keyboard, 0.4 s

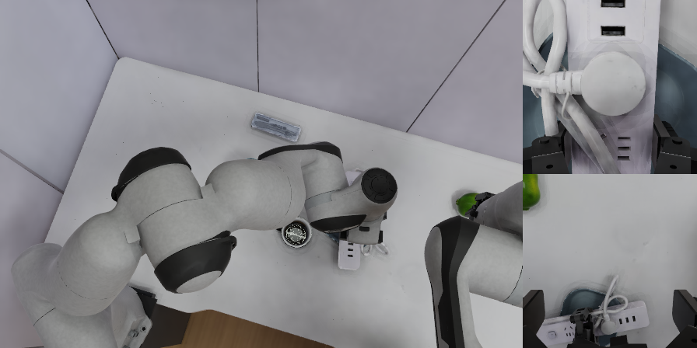R 376 1050 162, -1 100 0, -30 0 -95, 85. L 210 1342 258, -1 100 1, -100 -1 9, 46. Camera 1388, -1 96 27, 100 1 0

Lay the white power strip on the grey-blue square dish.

L> d1 r9 z39
